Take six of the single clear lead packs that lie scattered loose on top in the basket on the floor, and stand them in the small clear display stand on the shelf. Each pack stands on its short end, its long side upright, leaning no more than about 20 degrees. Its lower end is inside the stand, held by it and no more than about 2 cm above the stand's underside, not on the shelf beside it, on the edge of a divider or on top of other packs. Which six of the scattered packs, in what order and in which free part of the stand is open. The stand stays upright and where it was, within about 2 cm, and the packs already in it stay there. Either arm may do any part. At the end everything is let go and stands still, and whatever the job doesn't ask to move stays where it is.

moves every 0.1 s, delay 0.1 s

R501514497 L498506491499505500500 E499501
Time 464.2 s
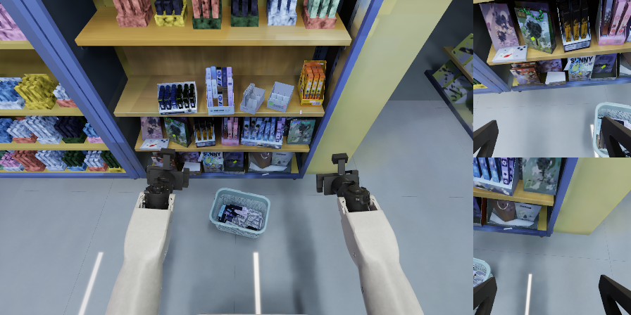C555 R586685362506563578599487503089e580652212 L441678365491558581599516500089e448652212 E500555

R502531492 L496514481497510500500
R503542488 L490518474496512501500
R502534488 L488515479497507502500
R501532488 L491514481498507502500
R502533490 L496514480498510501500
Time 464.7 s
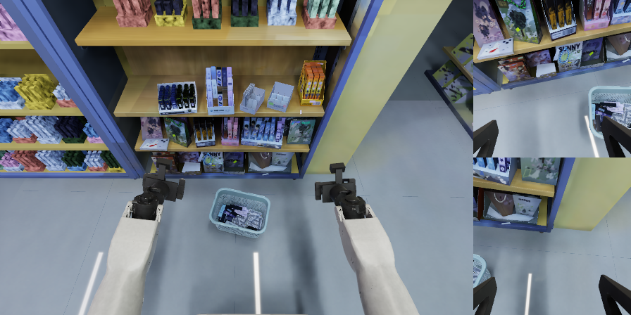C555 R587697360506562578599487503089e580652210 L439684358504561579598514485089e437650206 E500555

R502540489 L496517475497512501500
R501530491 L490515480497507502500
R501529490 L491515481497508502500
R501532491 L495515479497510501500
R501541488 L493517475496512501500
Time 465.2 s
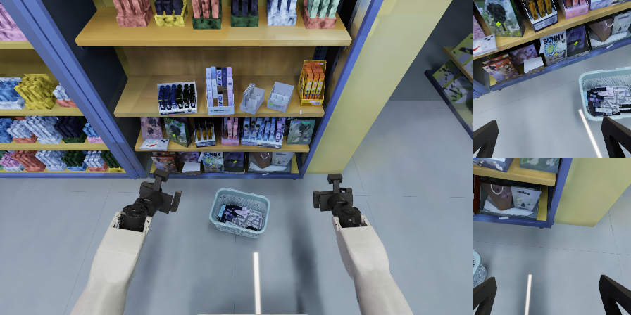C555 R589710358506561579599487503089e579652209 L439689350518563576594513468089e426646200 E500555

R500531490 L490516480497507502500
R499529491 L490516481497507502500
R500532491 L495516478497510501500
R501539489 L495519474496513502500
R500529490 L490516480497508503500
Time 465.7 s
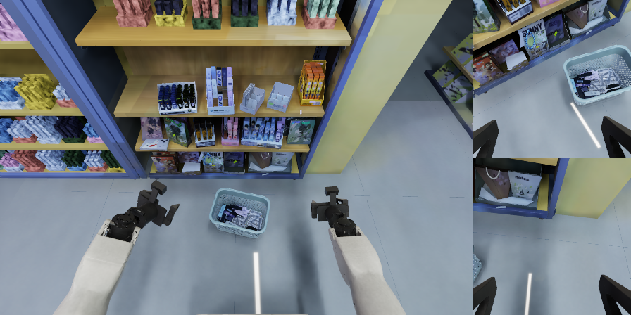C555 R590724354505562578599487503089e579652210 L438694342529565570587511453089e416642197 E500555

R500528491 L490514482497507502500
R501530493 L495516478497510502500
R502538491 L495518474497512502500
R500528491 L491516480497508503500
R499528492 L491515481497508503500
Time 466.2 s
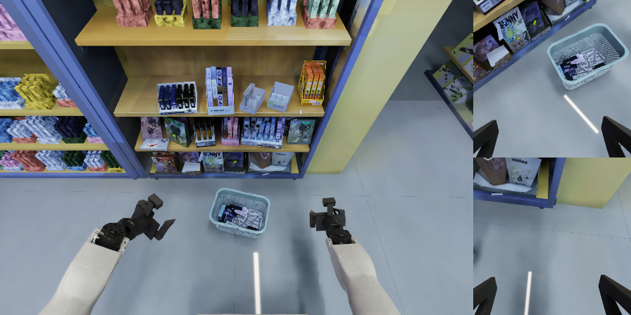C555 R592741349506563578599487503089e578652214 L435701332540569560577511437089e406636194 E500555

R500530493 L494515479497510502500
R501538491 L493517475497512502500
R501527492 L490514481498507503500
R500527492 L491515481498508503500
R500530493 L494516478498511502500
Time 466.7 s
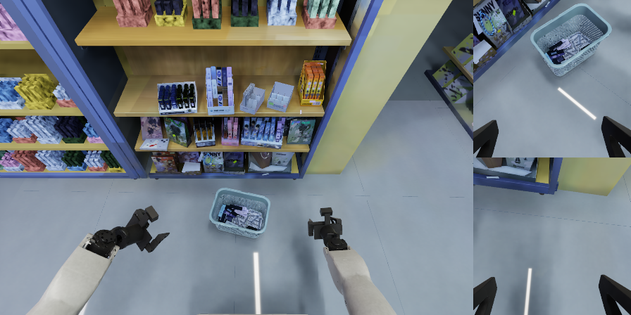C555 R593755346505563578599487503089e577652221 L432707324547572551565511425089e399631193 E500555

R501538491 L494519474496512502500
R499526493 L491513483498507503500
R499525495 L491512483498507503500
R500525497 L493514479498510503500
R500523495 L495513482498507502500
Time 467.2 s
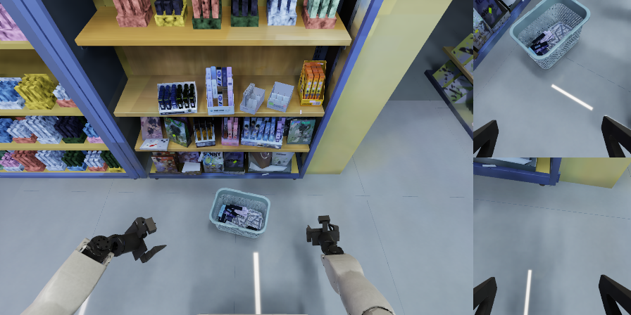C555 R594769343505562578599487503089e576650233 L431713315553574541551510415089e394628194 E500555

R500524496 L492512484498507502500
R499518498 L495509487499506502500
R499522495 L492517479498510503500
R499521495 L492523471498514504500
R499519493 L493522473497512503500
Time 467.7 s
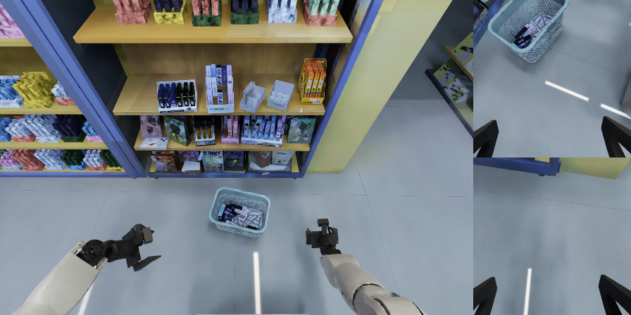C554 R595778341506562578599487503089e575650246 L429719306557577531538509408089e390627192 E500555

R500522491 L491522474498512503500
R500524490 L491523471498515504500
R500518497 L491521476498512504500
R500519495 L490522474498512504500
R501522493 L492523470499515504500
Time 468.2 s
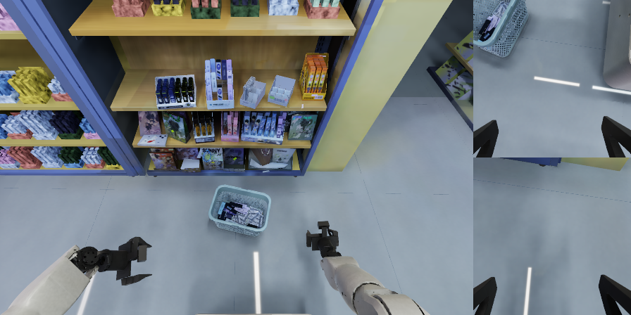C555 R595782336505563578599487503089e575652244 L425723290557580516516508402089e383623189 E500555

R501519494 L493521474498512503500
R502522491 L491522473498511503500
R502523492 L491523471499514504500
R500516500 L492520475499512504500
R501519495 L492522473498512504500
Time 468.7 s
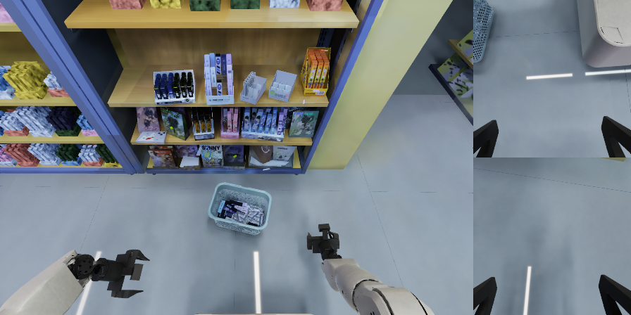C554 R596775340506563578599487503089e575643254 L423717285555583502493507401089e379609196 E500555

R501522493 L492523471499515503500
R501519494 L493520475499512503500
R501521492 L492521474499512504500
R502523490 L492522470500515504500
R502520491 L493519475500512503500
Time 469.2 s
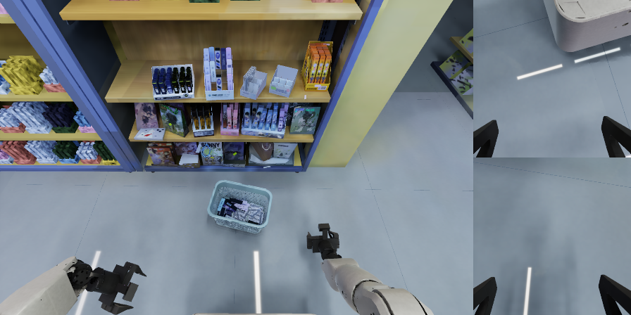C555 R595778338505562578599487503089e574646251 L419722271549586489470505405089e374608193 E500555

R503521491 L492521473500512503500
R504523491 L493522471500515503500
R504520492 L494519475500512503500
R504521491 L493521474500511503500
R504523491 L493522470501515503500
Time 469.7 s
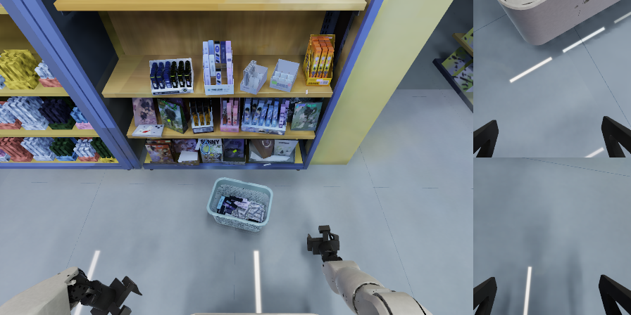C554 R599777340505562578599487504089e579645253 L420721262541589480450504414089e375600195 E500555

R504519493 L493519474500512503500
R504520492 L494519474500511503500
R504520492 L494519476501512502500
R504519492 L494518475500512502500
R503515492 L495513482499507502500
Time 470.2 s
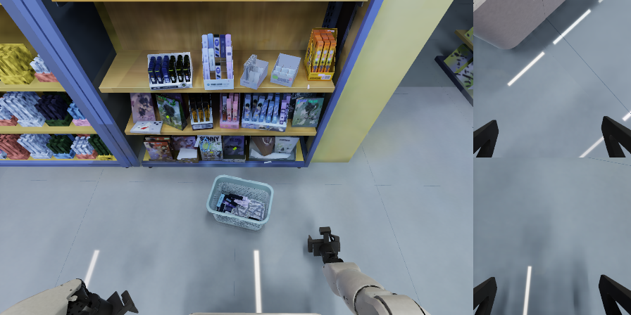C555 R599779333505562578599487504089e579646247 L416724247531591474431503427089e372596191 E500555

R503513493 L498510486500505501500
R503512494 L498509487501506500500
R502508500 L496510486500506501500
R502508499 L496510486500505501500
R503508497 L499508489500504501500
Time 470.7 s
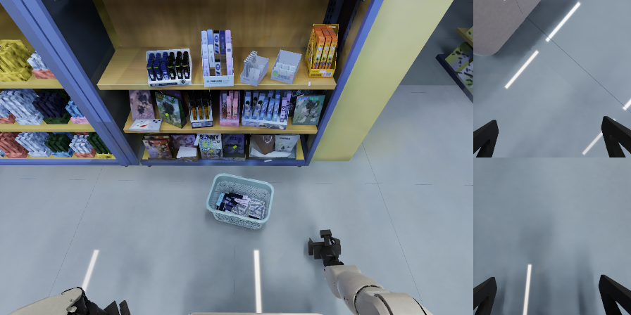C555 R599778324506563577599487502089e577644242 L412723237526592472424502435089e368591187 E500555

R503507496 L498507489500504501500
R503507497 L498507490500504501500
R502507497e501508494 L498506489500504500500
R502507497e501505499 L499506491500503500500
R502505497 L499505493
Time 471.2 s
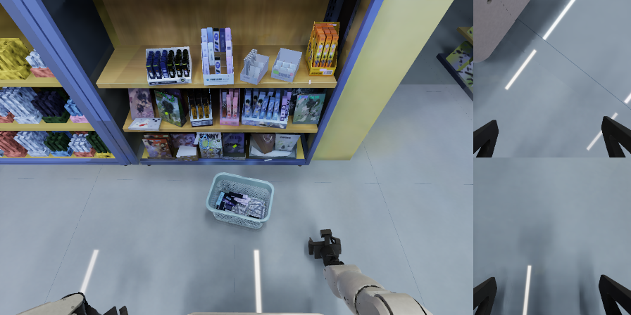C555 R597775332505562578599487504089e576642248 L411721239523593471421501439089e367588191 E500555

R502505495 L500503495
R502504497 L500502496
R502503497 L500502496
R502504496 L499502496
R502503498 L499502496
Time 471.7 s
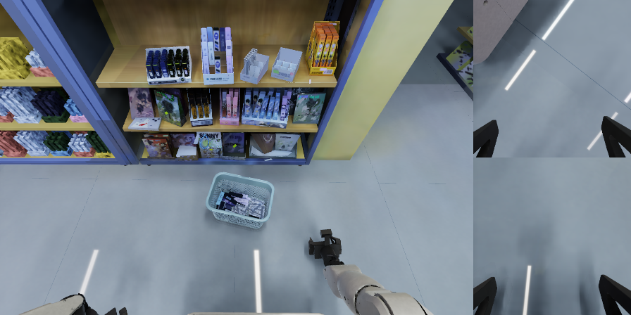C555 R597775332505562578599487504089e576642249 L411721238523593471420501440089e367588191 E500555

R501502499 L500502497
R501502499 L500502498
hold
hold
hold
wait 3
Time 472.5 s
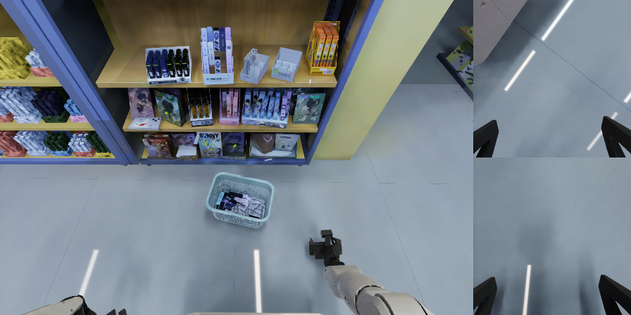C555 R598776332505563578599487503089e576642248 L411721237523593471420501440089e367587191 E500555

R500502499
R500503498
R500503498
R499502500
hold
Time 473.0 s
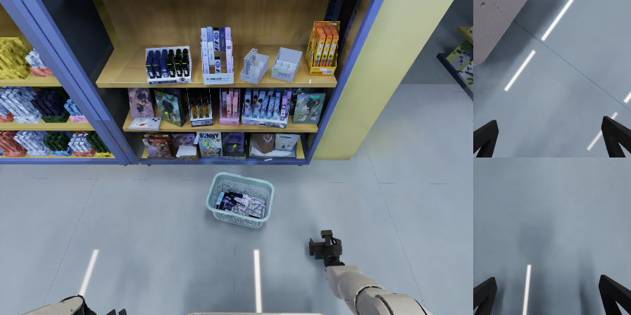C555 R598776331506563578599487503089e576642248 L411721237523593471420501440089e367587191 E500555

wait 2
B504498495
B509496490
B513494486
L500501502 B517493484
L500501502 B518493483
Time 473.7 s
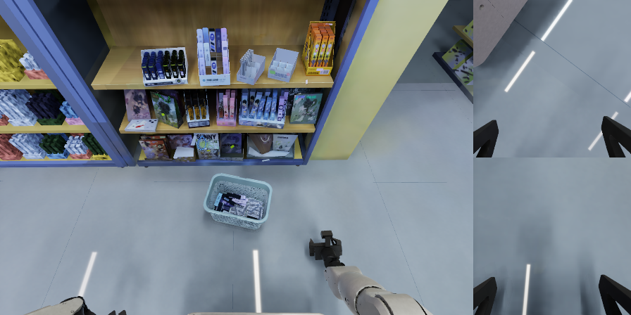C555 R599776331506563577599487503089e577642248 L411721237523593470420501441089e367587192 E500555

B518492483
B518492484
B518492484
B519492484
B519492484
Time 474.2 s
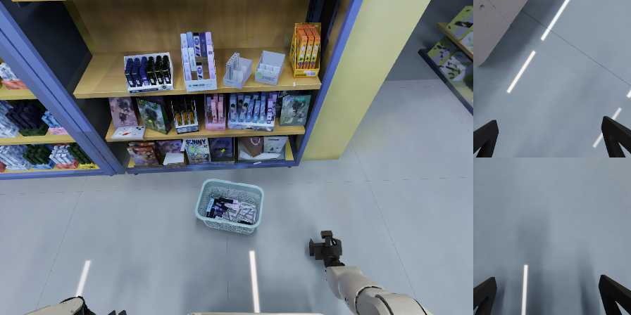C555 R599783329506563578599487502089e577649247 L411728236523593470419501441089e367594191 E500555

B519492483
B519492483
B518492483
B518492484
B518492484
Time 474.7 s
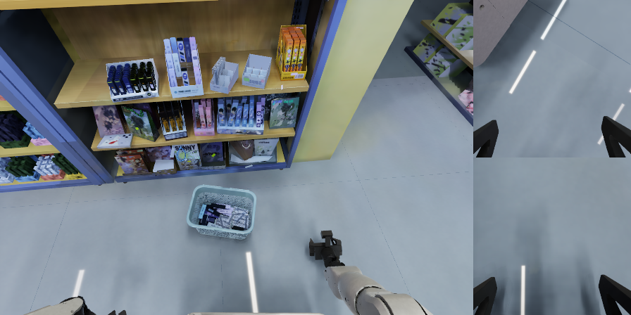C555 R598778331506563578599487503089e576644248 L411723237523593470420501441089e366589191 E500555

B518492484
B518492484
B518493484
B518493483
B519493483
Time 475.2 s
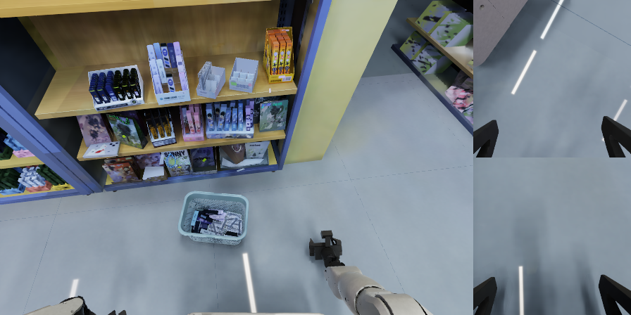C555 R600782330506563578599487503089e578648247 L412727236523593470420501440089e368593190 E500555

B519492483
B519492484
B519492484
B518492484
B518492483
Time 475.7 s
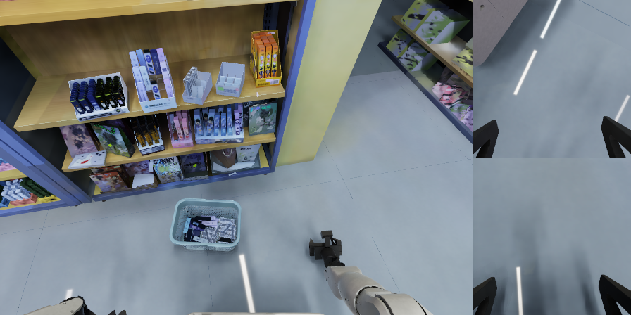C555 R592780329506563578599487503089e571646247 L405726235523593470420501441089e361592190 E500555

B518492483
B518492484
B519492484
B519492484
B519493484
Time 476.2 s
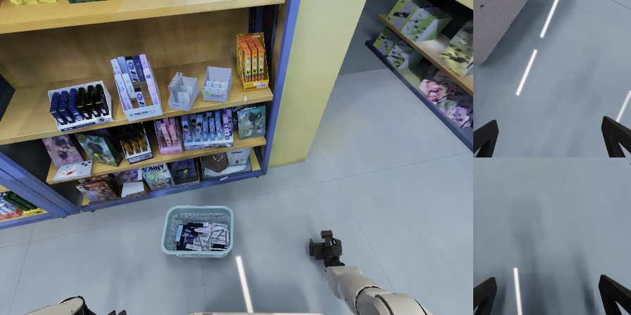C555 R601780331506563578599487503089e579646248 L414725237523593470420501441089e369591191 E500555

B519493483
B518493483
B518492484
B518492484
B518492484
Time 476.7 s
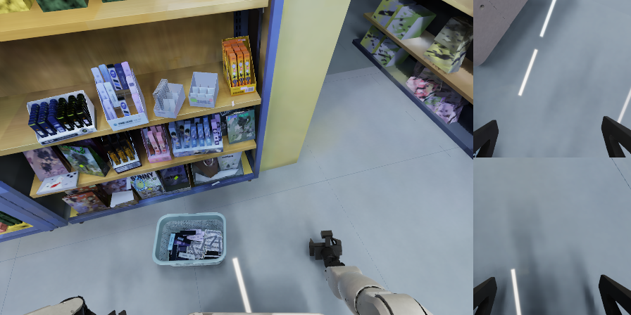C555 R599775334505563578599487504089e578641251 L413721238523593470420501439089e369587191 E500555

B518492484
B518492483
B519492483
B519493483
B519493483
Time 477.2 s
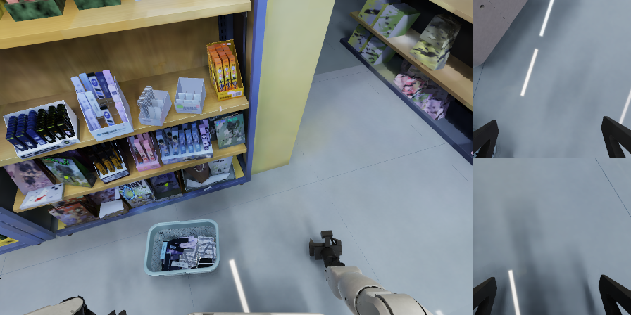C554 R597777334506563578599487503089e576643251 L410722240523593470420501440089e366588194 E500555

B519493484
B518492484
B518492484
B518492484
B518493483
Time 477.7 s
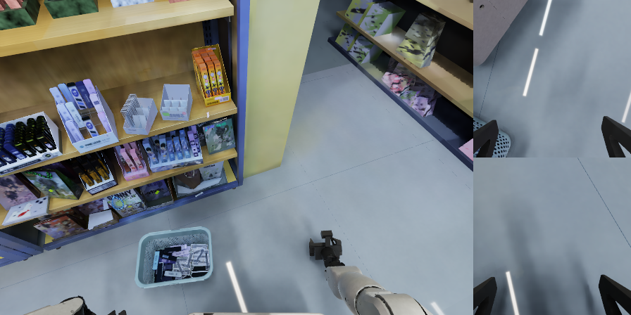C555 R597779322507563577599487501089e574645240 L408724231522593470419501442089e363590186 E500555

B519493483
B519493483
B519492484
B519492484
B518492484
